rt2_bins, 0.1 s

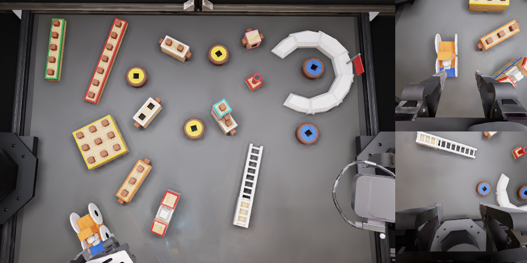R -12 -268 238, 13 25 -96, 99 -4 12, 50. L -136 187 113, 24 14 -96, 48 -88 -1, 48. Camera 3 0 712, 14 0 -99, 0 -100 0

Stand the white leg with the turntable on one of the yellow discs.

0 126 127 129 128 130 131 26 133 108 129 128 129 128 29
